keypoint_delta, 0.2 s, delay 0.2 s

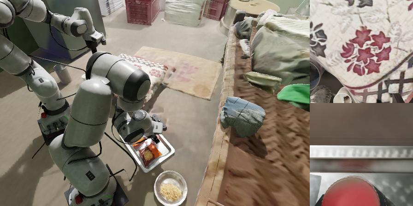R -1 975 532, 22 96 15, 59 -1 -80, 53. L -426 705 1037, 1 100 0, 36 0 -93, 86. Camera 1008, 0 75 66, 100 0 0

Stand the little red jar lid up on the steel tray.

R503502501487500512508500483 L500500500498500504502500496
